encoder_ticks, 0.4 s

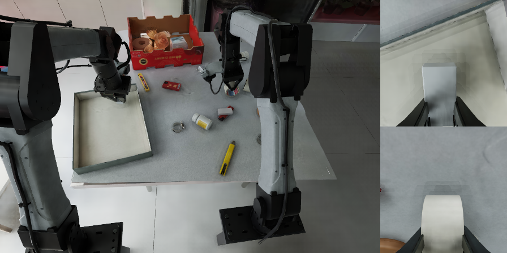R joints 3 136 119 -74 15 -85, 457 -253 55, -1 -25 -97, 100 -4 0, 29. L joints -11 121 91 -50 0 -1, 432 151 39, 17 -2 -99, -17 -99 -1, 23. Camera -60 -1 556, 56 -12 -82, -13 -99 6
2078,3595,3397,1205,2214,1078,29,1927,3428,3082,1477,2042,2039,23

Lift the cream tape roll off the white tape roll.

2084,3588,3377,1219,2214,1092,18,1926,3429,3046,1503,2045,2049,12
